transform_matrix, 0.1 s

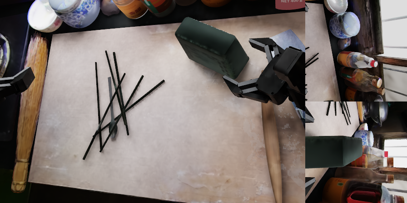R 401 -100 85, 53 82 -21, 84 -54 1, 86. L 353 326 255, 77 -25 -60, -26 -96 6, 107. Camera 144 -195 735, 23 39 -89, 9 -92 -37
right matrix: 0.109 0.841 0.529 0.401 0.180 -0.540 0.822 -0.100 0.978 0.005 -0.210 0.085; gripper: 0.086
left matrix: 0.588 -0.262 0.765 0.353 -0.110 -0.963 -0.246 0.326 0.801 0.061 -0.595 0.255; gripper: 0.107

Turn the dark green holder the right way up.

right matrix: 0.111 0.841 0.530 0.413 0.179 -0.541 0.822 -0.085 0.978 0.004 -0.211 0.082; gripper: 0.076
left matrix: 0.592 -0.261 0.763 0.351 -0.118 -0.964 -0.238 0.329 0.798 0.051 -0.601 0.255
